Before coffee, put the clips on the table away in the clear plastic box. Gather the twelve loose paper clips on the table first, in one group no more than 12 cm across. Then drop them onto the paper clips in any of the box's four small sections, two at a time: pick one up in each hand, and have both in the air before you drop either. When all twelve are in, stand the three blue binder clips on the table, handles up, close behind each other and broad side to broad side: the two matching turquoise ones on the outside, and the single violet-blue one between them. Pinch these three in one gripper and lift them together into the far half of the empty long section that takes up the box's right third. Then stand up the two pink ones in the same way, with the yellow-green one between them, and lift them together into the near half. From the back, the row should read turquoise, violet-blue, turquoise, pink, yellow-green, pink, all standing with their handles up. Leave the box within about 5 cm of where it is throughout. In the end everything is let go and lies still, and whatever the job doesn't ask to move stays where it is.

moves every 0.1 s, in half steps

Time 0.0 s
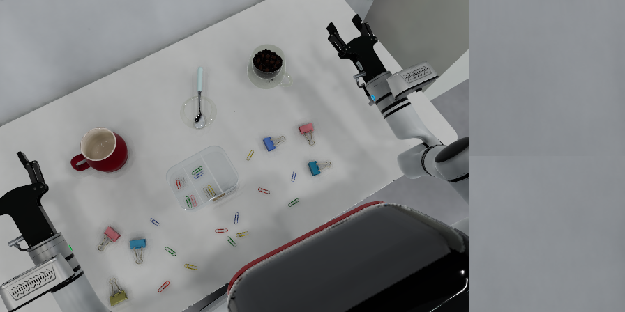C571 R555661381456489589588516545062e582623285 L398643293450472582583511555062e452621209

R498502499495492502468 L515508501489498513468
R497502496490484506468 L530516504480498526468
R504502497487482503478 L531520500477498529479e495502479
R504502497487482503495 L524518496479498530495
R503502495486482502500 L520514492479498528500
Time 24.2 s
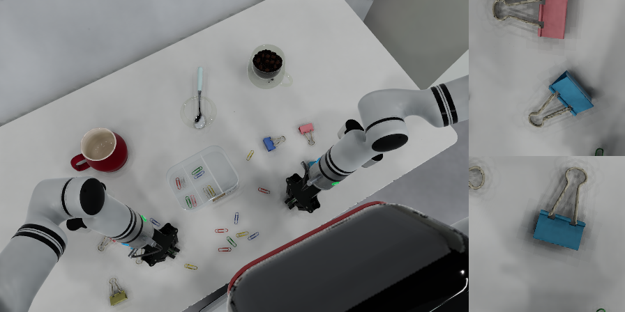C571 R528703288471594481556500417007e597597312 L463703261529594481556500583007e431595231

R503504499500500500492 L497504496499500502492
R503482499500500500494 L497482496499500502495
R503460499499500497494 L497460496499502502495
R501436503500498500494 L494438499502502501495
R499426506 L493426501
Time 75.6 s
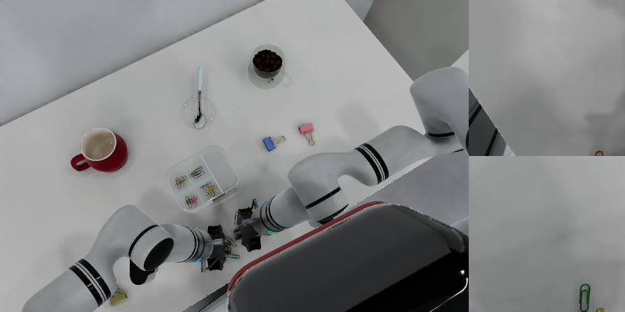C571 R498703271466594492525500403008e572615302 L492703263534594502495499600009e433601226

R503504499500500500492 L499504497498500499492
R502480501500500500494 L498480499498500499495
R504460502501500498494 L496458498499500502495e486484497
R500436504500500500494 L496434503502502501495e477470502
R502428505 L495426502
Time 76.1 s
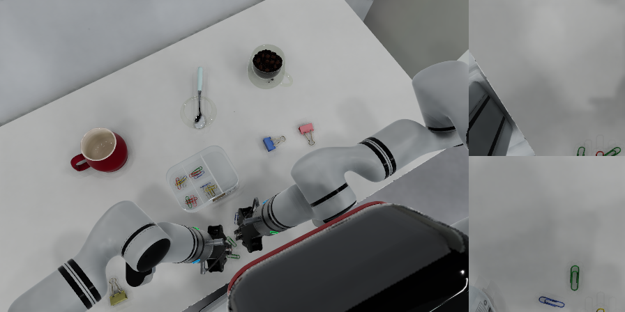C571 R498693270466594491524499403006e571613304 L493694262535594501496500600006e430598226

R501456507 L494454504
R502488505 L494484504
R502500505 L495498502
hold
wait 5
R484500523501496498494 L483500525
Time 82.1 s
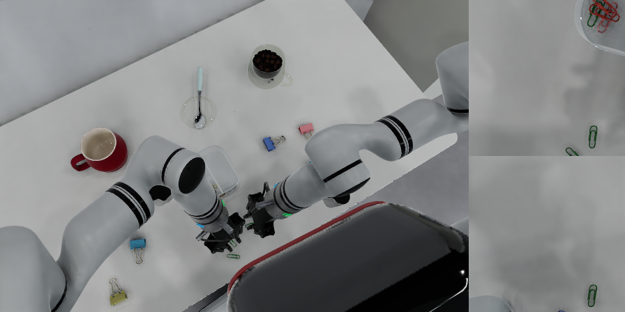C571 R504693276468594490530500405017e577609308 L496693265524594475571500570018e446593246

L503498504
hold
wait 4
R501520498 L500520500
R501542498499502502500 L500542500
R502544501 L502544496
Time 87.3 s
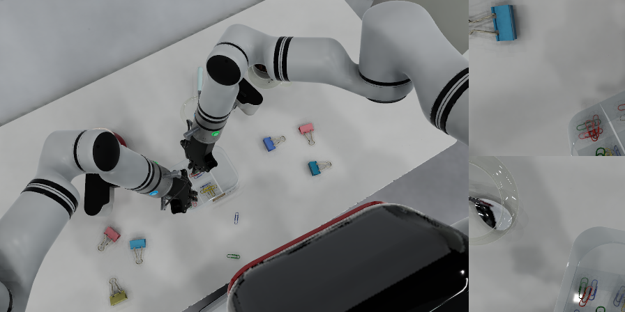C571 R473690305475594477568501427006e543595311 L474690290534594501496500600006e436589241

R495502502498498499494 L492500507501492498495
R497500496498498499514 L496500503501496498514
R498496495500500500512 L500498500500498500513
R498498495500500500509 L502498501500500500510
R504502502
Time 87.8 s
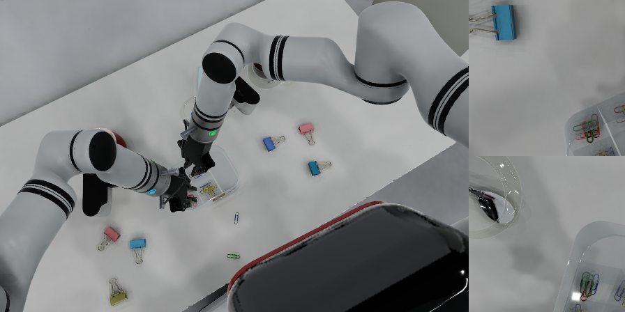C571 R472689305475594476569500428017e542594310 L474690290534594502493500600018e436589241

R504502504
hold
hold
hold
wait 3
R520498479500484500500 L518496478500502500500
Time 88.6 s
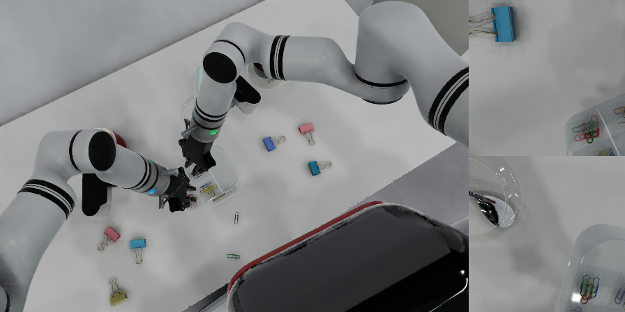C571 R473689304476594476571500429017e543594311 L474689290534594503493500600018e435588240

R538494456500468500500 L533494456500506500500
R545496451500466500500 L538498441498510499500
R543500459500470500500 L536500442500508500500
R536500469500474500500 L534500450500508500500
R534502468500474500500 L534504450500508500500
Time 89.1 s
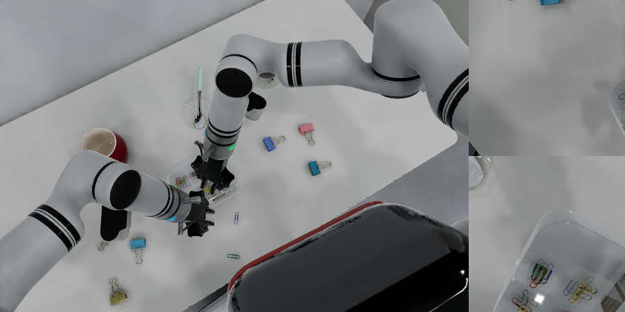C571 R483689293483594470587500451017e548595313 L484689277534594500500500600018e431588236

R537506462500472500500 L537508447502508501500
R534506463498476499500 L537508449500508500500
R529506468500476500500 L531508455500508500500
R529508470500476500500 L529510461500506500500
R526508470500480500500 L530510462500506500500
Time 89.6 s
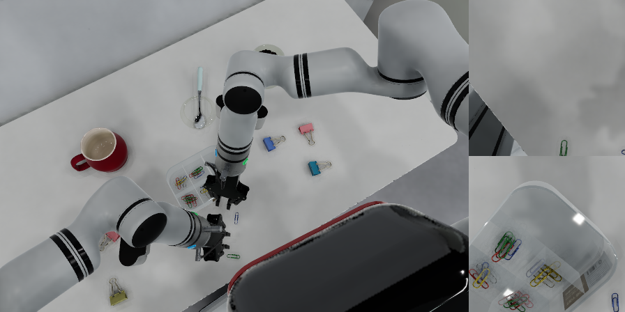C571 R491690286490594467596500470017e550597313 L492691267534594498505500600018e430589235

R521508477500484500500 L524508470
R510504485500490500500 L514504480
R509504487500492500500 L509504487501504498500e501520485
R511504483500490500500 L509506487e501522485
R511506483498490499500 L513506484
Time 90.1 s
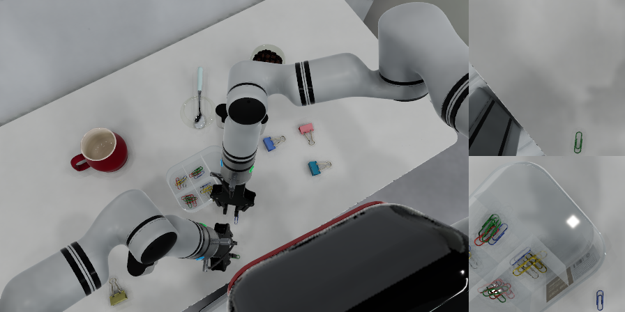C571 R495692281494594467598500481017e551598313 L496692262534594498508499600018e431592233

R508504484498490499500 L511504487
R507504486500492500500 L508504488
R507504486499492502500 L506504487498502499500
R507504486499492502500 L509504487
R505504489 L508504488e504518488
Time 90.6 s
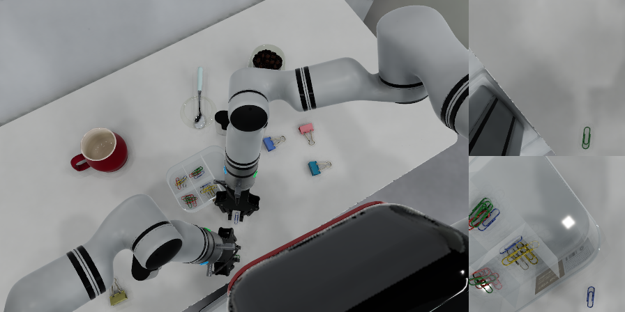C571 R497693279496594466599500488017e551598313 L497693260534594497509500600018e431593232

R501500494 L504502493e502518487
R498500495 L503500495
R497500496
hold
hold
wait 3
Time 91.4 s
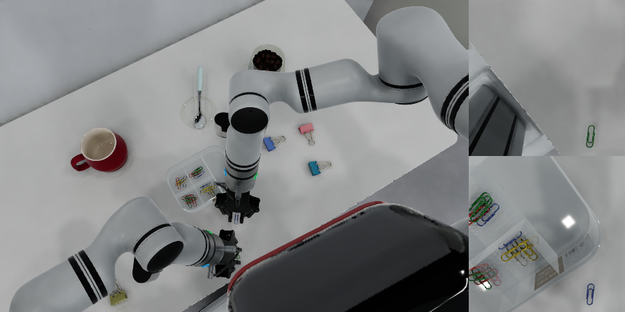C571 R497693278496594466599500488017e551599313 L498693259534594497509500600018e431595231

hold
R500522500 L500522500
R498542499 L500542500
R502544496 L499546497
R500534496 L503536499
R499522497 L503522499
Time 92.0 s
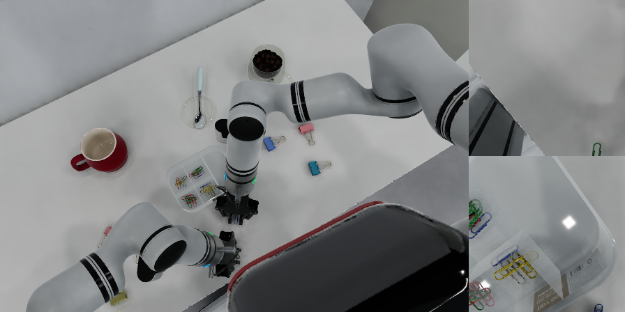C571 R497701278496594466599501489017e550602309 L497700259534594497509500600018e434599230

R499512497 L501512498
R501506498 L500508500e506518487
R503504499 L498508499e507520486
R502504501500500500496 L502508496500500500495
R500506500 L501506498499500502495
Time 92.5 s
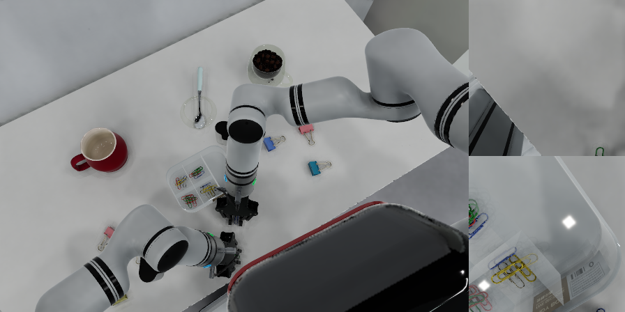C571 R497702278496594466599500489015e550603308 L498703259534594497509500600015e435602228

R500506500500500500493 L500504500500500500493
R498506499500500500495 L500504500500502500495
R500506500500500500488e492494503 L498504499500500500488
R499504502501500498491e494492504 L499504497499500502491e504510493
R502482505503500499494 L499480497499500502495e496500496
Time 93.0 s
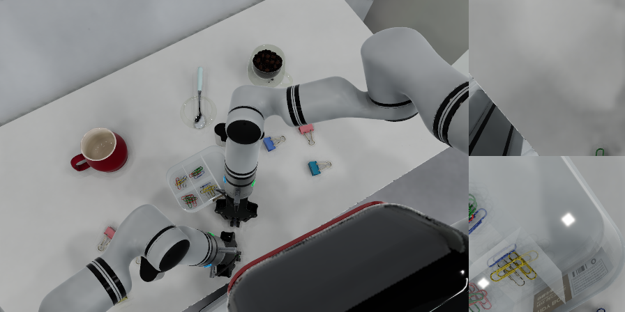C571 R497702277496594465599500488006e549602309 L498702259534594497509500600006e435603227

R501460507503500499494 L501458498500500500495
R503436508502498501494 L497438501500502500495
R500424509 L495428502
R500452509 L496454503
R501484512 L496486500
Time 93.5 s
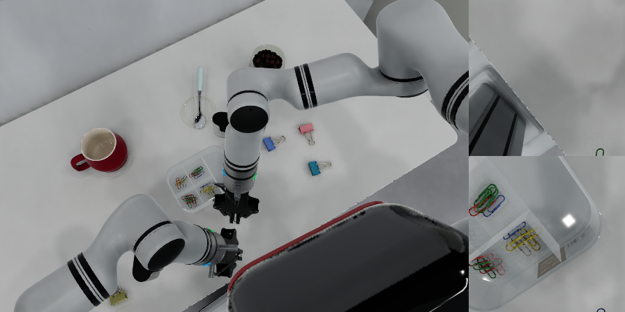C571 R497690277496594466599501489006e550596314 L498690259534594497510500600006e432598229

R504498506 L496500498
hold
hold
hold
hold
R485500517500514500494 L486500515
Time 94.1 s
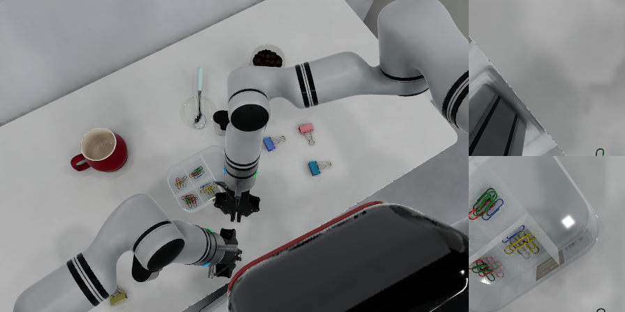C571 R497690278496594466599500488006e551596314 L498690259534594496510500599006e432598229

R467500535500526500494 L472500533
R459500547500532500494 L458500553
R459500542500532500494 L456500556
R472500524500520500494 L469498540
R471500523499520502494 L469498540
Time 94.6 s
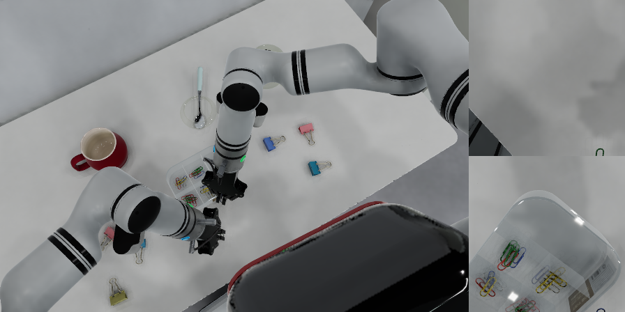C571 R489690287489594468594500466006e550595314 L489690269534594497510500599006e432595232

R463500533499528502494 L462500548
R471500528500520500494 L470500543
R470500525500520500494 L474500538
R466500528499524502494 L469500545
R471500526499520502494 L471498539
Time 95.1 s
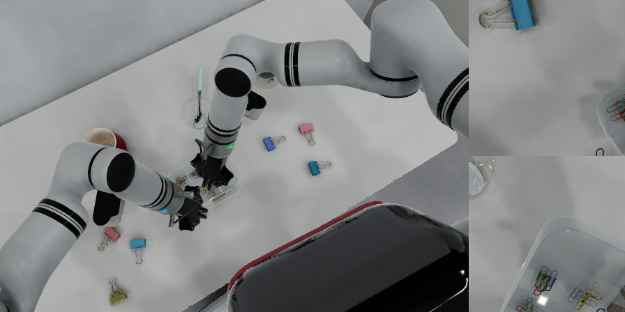C571 R481690296481594472584500446006e547595313 L479690281533594497510500599006e435593237

R473500522500518500494 L481498529
R471500522500520500494 L481500529
R473500522499518502494 L481500529
R481500515499514502494 L490498520
R483500512500510500494 L495498515
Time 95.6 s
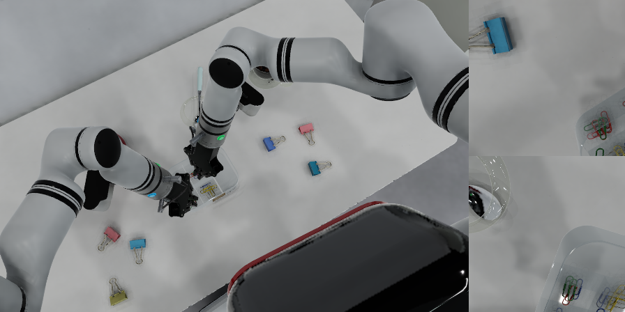C571 R476690302477594475575500434006e544594312 L474690287533594496510500600006e438592241

R484500510500508500494 L496500512
R485500508500508500494 L497500510
R487500507500508500494 L498500508
R487500507499508502494 L497500510
R488500505499506502494 L498500508
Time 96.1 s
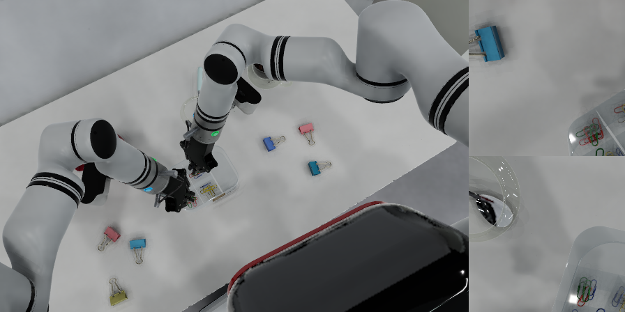C571 R474690305476594476570500429006e542594311 L472690289533594496510500600006e440592242

R493498501500504500514 L502496505501498498514
R496496498500502500512 L504494502501498498513
R496496498500500500510 L502496501500498500510
hold
hold
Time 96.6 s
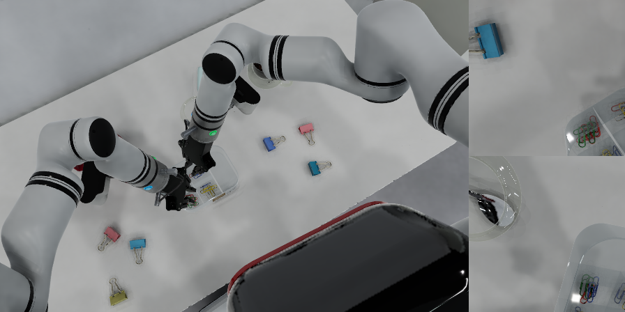C571 R473690305475594476569500428017e542594311 L473690290534594497508500600018e440591242

hold
hold
hold
hold
R508494502499502502529 L492494489512512504528
R513488504498504504529 L485488477523522507528
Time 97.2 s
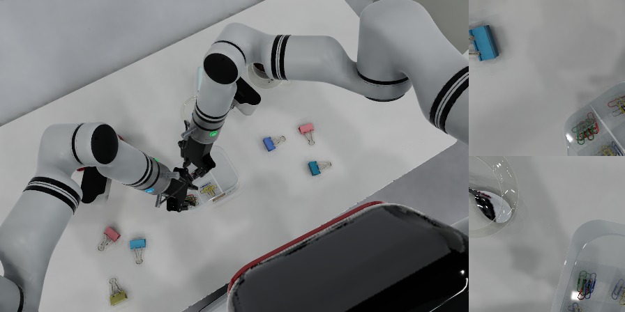C571 R473688304474594476569500427035e544594312 L473688289532595500515495599035e436591239

R529492519498506504519 L470494465529524510518
R538496526497508505500 L464500464530524512500
R545502527497510505500 L465504462528524512500
R548504529497512505500 L470504462527524513500
R549504527497512505500 L470506462526524515500
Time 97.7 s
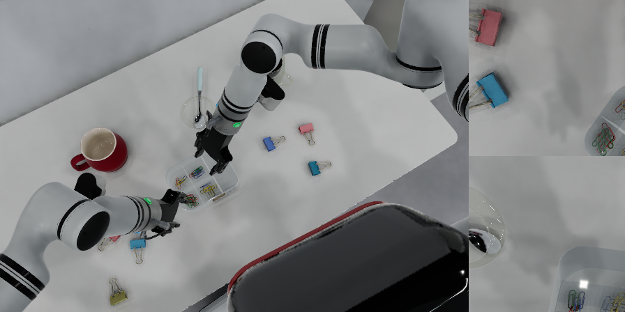C571 R482687308468591475564501423045e558595317 L467688280524595518539474588045e423590221

R551506528497512505500 L471506463526526515500
R548506529496512507500 L470508462525524517500
R549506527496512507500 L472508462524524519500
R548506524496512507500 L474508462523524521500e489502432
R548506524495510506500 L474508462523524521500e494506428
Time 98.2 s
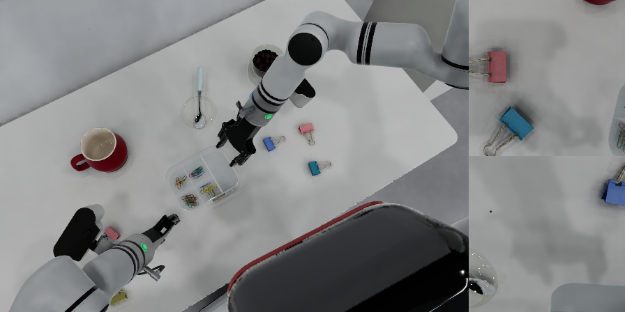C571 R493688314460588475557503418045e574598317 L461690272515593535563464569045e419591203

R548506524495512506500 L474506462522524522500
R549508522495512506500 L473508460521524521500
R550508521495510506500 L477510457520524523500
R547506521495512506500 L474510458519522525500
R549508522494512504500 L478508458517520524500
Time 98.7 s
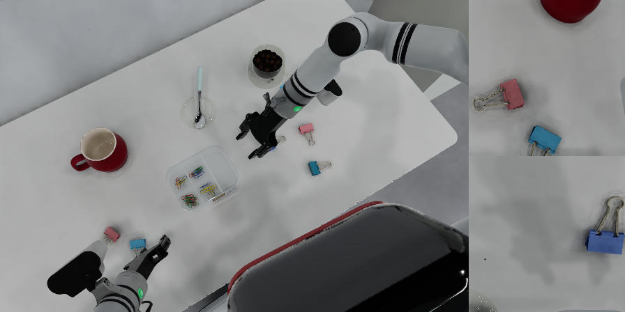C571 R504689319453584475550502414045e586600315 L455691263505586550583469546045e422595183

R549508522494512504500 L478508458519520525500
R546506521495510506500 L479510456518522527500
R543506517495510506500 L476512454515520528500
R527504509495508502500 L485508472508510515500
R520504505 L489508472506508514500
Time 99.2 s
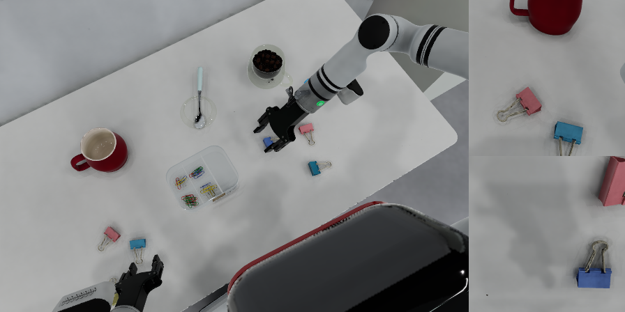C571 R512691323448581475545501410045e592601311 L450692255497579561594482528045e433596164

R514500507499504502500 L486502479511512519500
R520502510 L488510470507510517500
R515502505497502501500 L496508480504506509500
R509500504 L496506485503504508500
R506500501497502501500 L494504486504504509500
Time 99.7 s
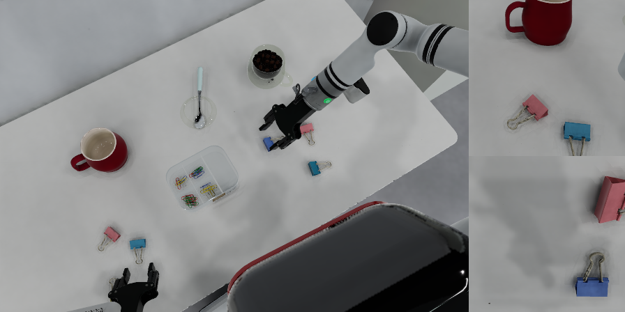C571 R515691324447581475543500410045e594601311 L448693252493574566598491520045e442598156

R504500502 L493504483504506511500
R506502501 L496506482504506511500
R506502501500502500500 L495504484504506509500
R506500501 L497506483503504508500
R504500502 L503506490
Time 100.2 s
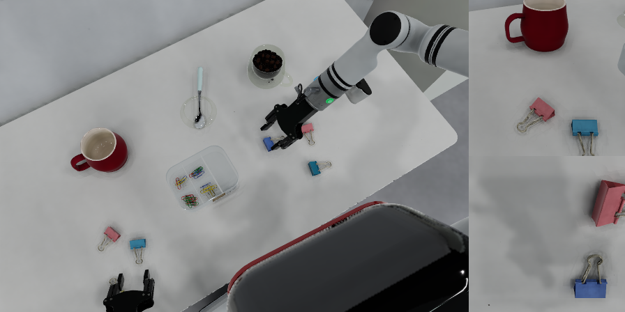C571 R516691324446580475542500409045e594601310 L446693249490571570599500514045e455599149

L504504496
L502502496
L500502496
L499502497
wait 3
R504526502499502502500 L495506529
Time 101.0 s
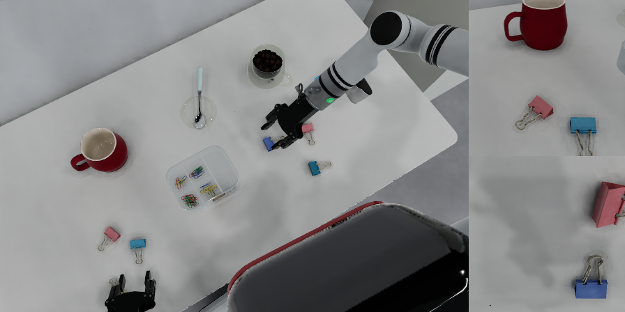C571 R517691325446580475542501409045e594601310 L446694249489571570599500515045e456600150

R507552504 L491512558
R503540495 L489504548
R492522489 L488508547
R493524496 L492518556
R497524496 L493510559
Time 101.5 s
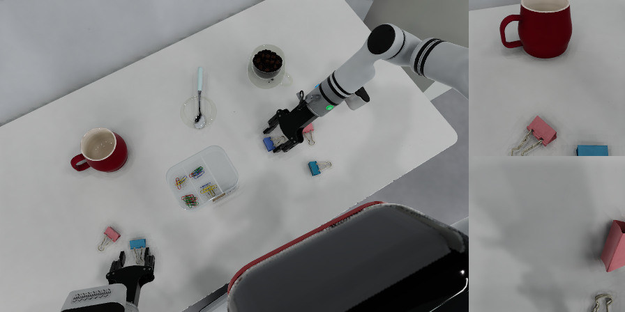C571 R518700326445580476541501409045e590605309 L443697262489571570599500515045e444605161

R492510494497500501460 L497516537
R494502495499500502460 L500528518
R496500496500500500466 L501520512501500498460
R497500496500500500470 L503506508501500498460
R498482499500500500470 L501500503503500499468
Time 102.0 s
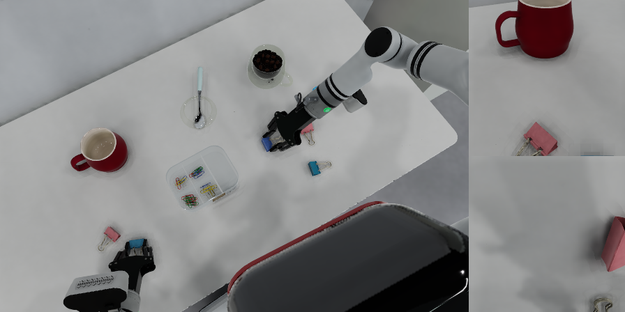C571 R517701325445580475541500409031e589606308 L443701265489571570599500515031e445609165

R502466501500500500470 L502500501500500500470
R504444502 L504484497500500500470e474484503
R508432502 L504464502500500500470
R507454504 L492458503
R511488505 L493466501
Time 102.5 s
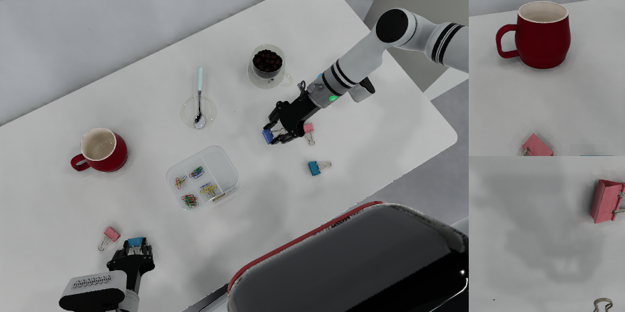C571 R517688325444579476541500409031e596600310 L444695265489571570599500515031e439604166

R504502500 L496474498
L500480500
L499482502
L499484502
L499484502
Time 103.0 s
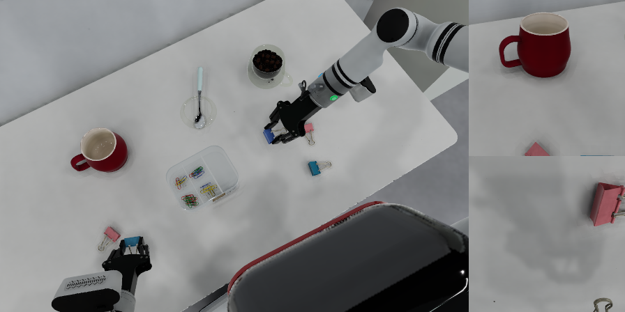C571 R517689325445580476541500409031e597600310 L443690265489571570599500515031e435601166

L500486500
L500488500
L500492500
L500496500
hold
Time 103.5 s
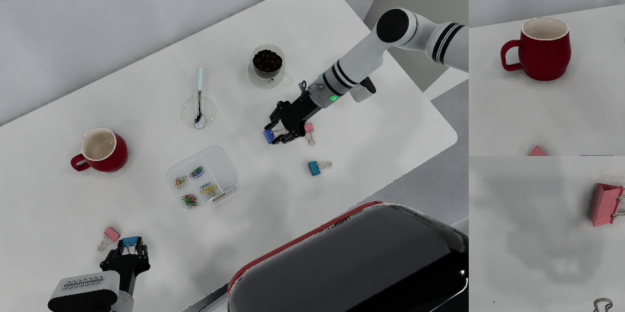C571 R517689325445580476541500409031e597600310 L443689265489571570599500515031e434600166

hold
R500500500475536488490 L502498501505468467490
R500500500447574476490 L502498501511434434490
R498496504442586473490 L503502499512422421490
R499496506444586474490 L507502499512422421490
R497496505444584474490 L505502498512420421490
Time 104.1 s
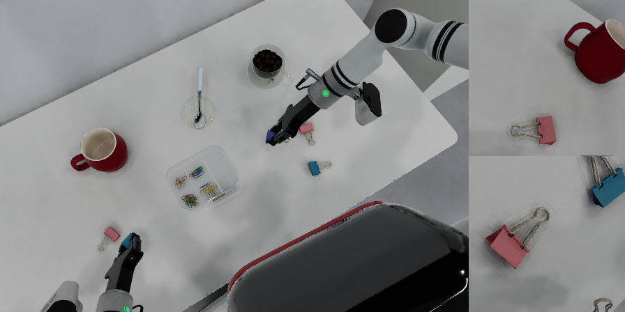C571 R518689324445580475479458412031e596599311 L442688265489571570566453558031e442603161

R497496505444586474490 L507500499512420419490
R496496507444586474490 L506500501513420419490e530514493
R499496506442586473490 L502498501512422421490
R498496508442586473490 L500500500511424425490
R498498508444586474490 L500500500512420423490
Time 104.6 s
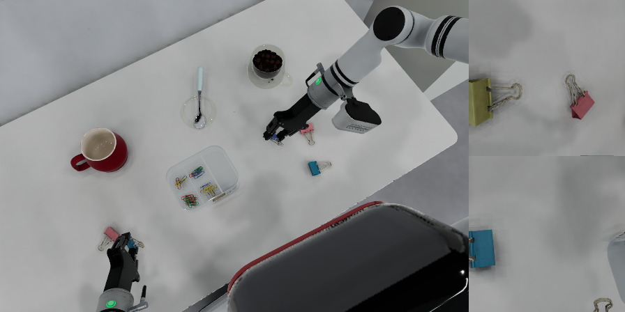C571 R518689324446580474418443498031e595596313 L442688265489571570461432563031e450607159

R498498508444586474490 L514500498500454451490
R499498506444586474490 L524500496487492480490
R488500479461554485490 L523496498484506492490
R478504449479522498490 L520498496484506492490
R480504450486510502490 L514500498489504495490
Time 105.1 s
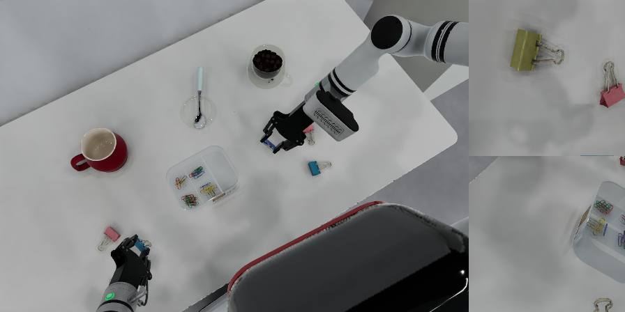C571 R515690318444578472425466556031e596595314 L447689264496579561444448564031e445607163

R484506447486510502490 L512498499491504496490
R478504440484512501490 L517500497489502495490
R477506426481512502490 L516498499489502495490
R485502454488508501490 L513498500494502495490
R486504453487508500490e502504496 L513496500495502493490
